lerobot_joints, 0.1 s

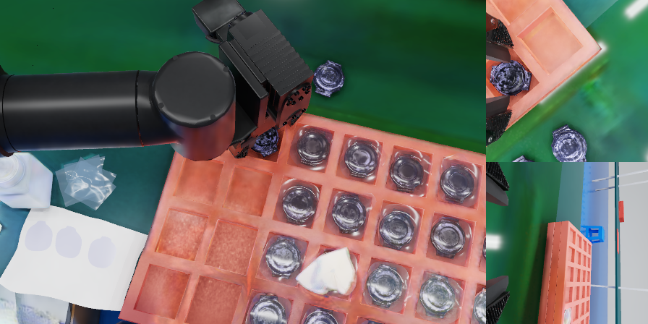R joints 1 -15 -32 -147 -15 71 35, 477 -324 156, 92 28 -29, 28 -96 -3, 82. L joints -84 30 -88 -104 170 -33 88, 447 45 33, -1 -1 -100, 74 -67 0, 42. Camera 205 19 813, 24 6 -97, 23 -97 0
{"right_j1.pos": 1.4, "right_j2.pos": -14.7, "right_j3.pos": -31.8, "right_j4.pos": -147.0, "right_j5.pos": -15.4, "right_j6.pos": 71.4, "right_j7.pos": 35.2, "right_grip.pos": 100, "left_j1.pos": -84.0, "left_j2.pos": 29.6, "left_j3.pos": -88.3, "left_j4.pos": -103.9, "left_j5.pos": 170.4, "left_j6.pos": -33.0, "left_j7.pos": 87.8, "left_grip.pos": 51}

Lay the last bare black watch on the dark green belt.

{"right_j1.pos": 1.4, "right_j2.pos": -14.7, "right_j3.pos": -31.8, "right_j4.pos": -147.0, "right_j5.pos": -15.4, "right_j6.pos": 71.4, "right_j7.pos": 35.2, "right_grip.pos": 100, "left_j1.pos": -84.1, "left_j2.pos": 29.8, "left_j3.pos": -88.1, "left_j4.pos": -104.0, "left_j5.pos": 170.5, "left_j6.pos": -33.1, "left_j7.pos": 88.0, "left_grip.pos": 51}
